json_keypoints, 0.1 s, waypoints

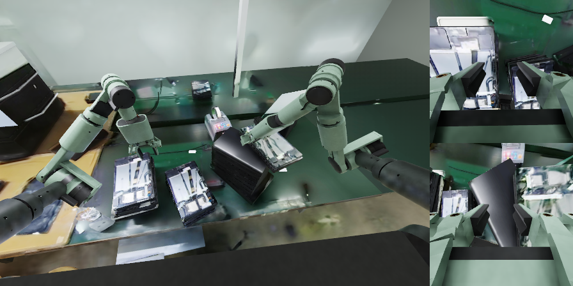R 549 -185 310, 42 24 -88, 33 -94 -10, 40. L 593 232 225, 3 -2 -100, 21 -98 2, 51. Base. Head -6 48. Camera 105 -4 810, 66 -7 -75, -10 -99 0
{"right": {"points": [498.9, -213.9, 415.1, 538.8, -156.8, 312.8, 558.9, -213.5, 306.8]}, "left": {"points": [590.0, 234.5, 344.9, 600.5, 198.0, 225.8, 585.4, 266.9, 224.2]}, "base": [0.0, 0.0, 0.000], "head": [-0.105, 0.835]}

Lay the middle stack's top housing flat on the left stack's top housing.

{"right": {"points": [488.4, -166.6, 401.5, 542.0, -116.5, 303.9, 551.7, -160.1, 297.3]}, "left": {"points": [602.0, 192.3, 330.8, 612.6, 155.3, 211.6, 597.4, 225.1, 210.0]}, "base": [-0.1, -0.2, 0.000], "head": [-0.104, 0.831]}
